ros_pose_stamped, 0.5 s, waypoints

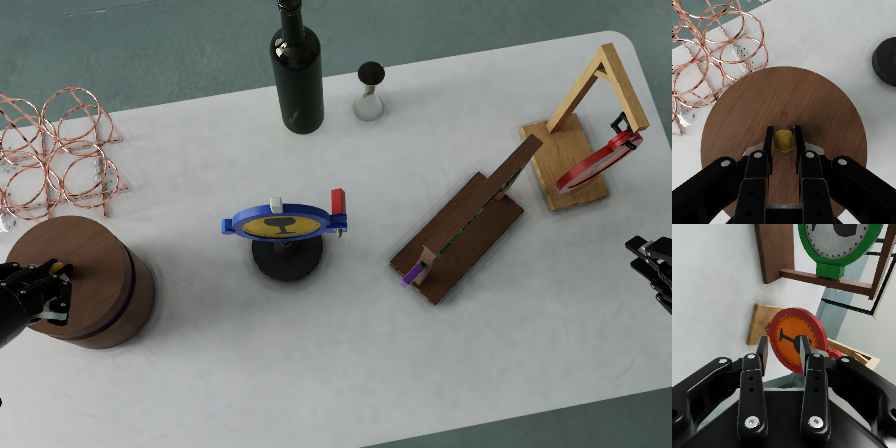R 359 -380 188, 73 24 -64, 56 33 76, 35. L 447 362 172, 55 -29 -79, -48 -88 -1, 20. Camera 202 34 1011, 29 -4 -96, -14 -99 0
right_pose: {position: {x: 0.3589, y: -0.3804, z: 0.1877}, orientation: {x: 0.477, y: 0.771, z: 0.325, w: 0.270}}
right_gripper: {position: 0.0349}
left_pose: {position: {x: 0.4469, y: 0.3625, z: 0.1720}, orientation: {x: 0.916, y: -0.235, z: 0.317, w: 0.075}}
left_gripper: {position: 0.0200}

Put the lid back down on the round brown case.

right_pose: {position: {x: 0.3589, y: -0.3803, z: 0.1877}, orientation: {x: 0.477, y: 0.771, z: 0.324, w: 0.270}}
right_gripper: {position: 0.0359}
left_pose: {position: {x: 0.4469, y: 0.3614, z: 0.1619}, orientation: {x: 0.915, y: -0.235, z: 0.318, w: 0.076}}
left_gripper: {position: 0.0000}
